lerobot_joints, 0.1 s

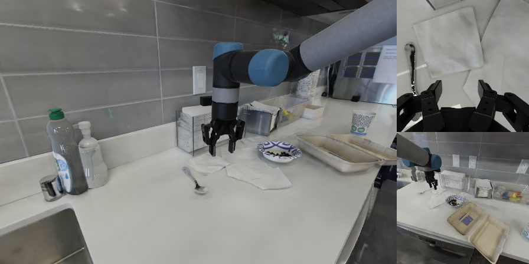R joints -184 -70 98 -118 -90 13, 603 92 78, 1 0 -100, -29 -96 0, 55. Camera 228 491 341, 73 -59 -35, -63 -78 0
{"j1.pos": -184.1, "j2.pos": -69.8, "j3.pos": 97.8, "j4.pos": -118.3, "j5.pos": -90.0, "j6.pos": 12.9, "grip.pos": 65}

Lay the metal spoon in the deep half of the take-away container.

{"j1.pos": -174.8, "j2.pos": -65.7, "j3.pos": 93.3, "j4.pos": -117.4, "j5.pos": -90.1, "j6.pos": 20.7, "grip.pos": 65}
